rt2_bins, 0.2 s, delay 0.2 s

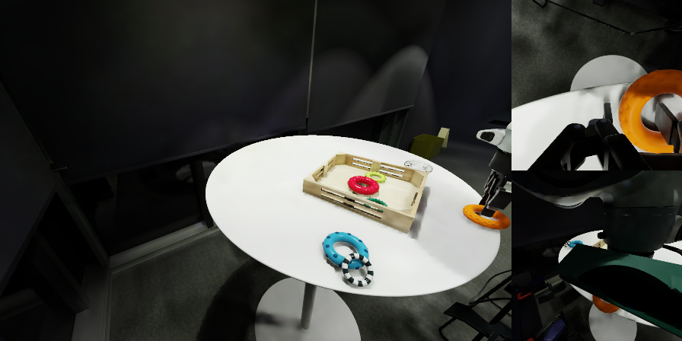R 360 -195 21, 0 -1 -100, -34 94 -1, 47. Camera 279 552 403, 77 -42 -48, -49 -87 -4

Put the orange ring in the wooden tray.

0 128 128 128 128 128 128 120
